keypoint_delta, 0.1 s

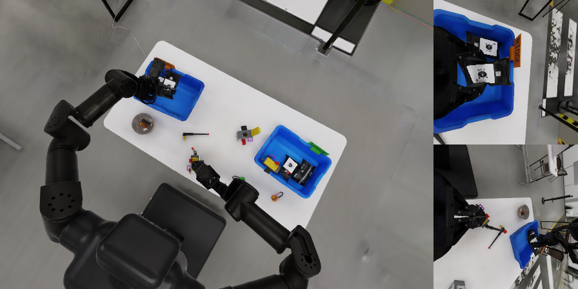R -105 1032 88, -51 70 49, 70 0 72, 0. L -253 1064 487, 20 89 41, 90 -1 -43, 61. Camera 1152, 0 98 17, 100 0 0

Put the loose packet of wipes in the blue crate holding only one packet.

R500500500500500500500500500 L501505502463500519538499483
